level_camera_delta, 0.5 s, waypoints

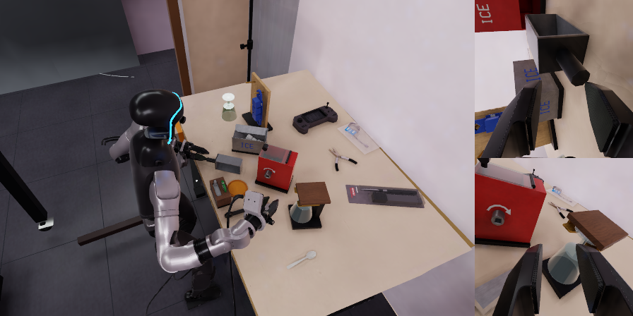R 106 775 469, 59 19 79, 79 -34 -51, 30. L -134 920 775, 94 31 -13, -30 95 7, 38. Camera 965, 0 77 64, 100 0 0

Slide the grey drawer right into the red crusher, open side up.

R500500500500500500501 L493503500501500501501
